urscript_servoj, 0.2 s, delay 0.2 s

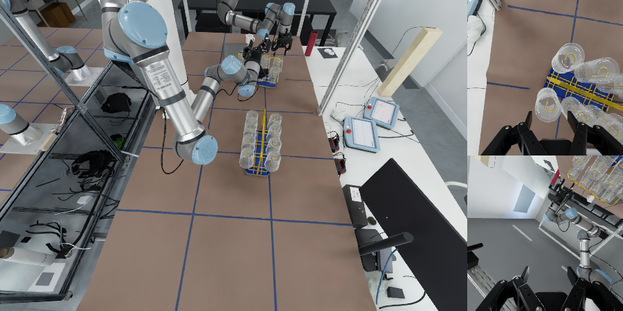R joints 43 -60 120 -176 262 2, 490 -53 523, 20 92 35, -79 36 -50, 88. L joints -65 -129 -78 -87 -131 48, 694 391 202, 0 0 -100, -99 -13 0, 80. Camera 403 -1122 1004, -2 57 -82, 100 5 1
servoj([0.7574, -1.0464, 2.0873, -3.0686, 4.5795, 0.0323]) # right
rq_move(0) # right
servoj([-1.1397, -2.2435, -1.3700, -1.5201, -2.2855, 0.8329]) # left
rq_move(23) # left

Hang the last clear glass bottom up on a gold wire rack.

rq_move(1) # right
servoj([-1.1555, -2.2516, -1.3936, -1.4817, -2.2923, 0.8504]) # left
rq_move(25) # left
